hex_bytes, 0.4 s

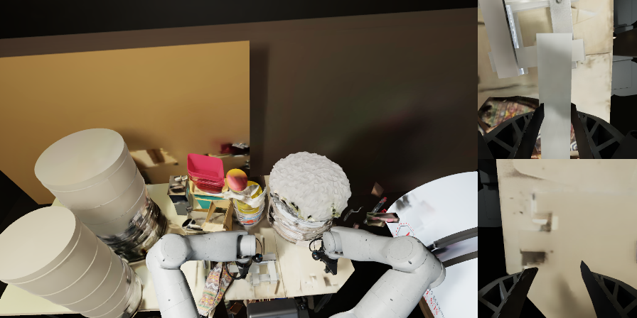R 361 1175 436, 0 100 0, -8 0 100, 50. L -15 1158 421, -1 100 1, -4 1 -100, 29. Camera 1275, -2 71 70, 100 3 0

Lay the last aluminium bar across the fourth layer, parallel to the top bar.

80080080080080080062DBAF82598080C8096B0FFF
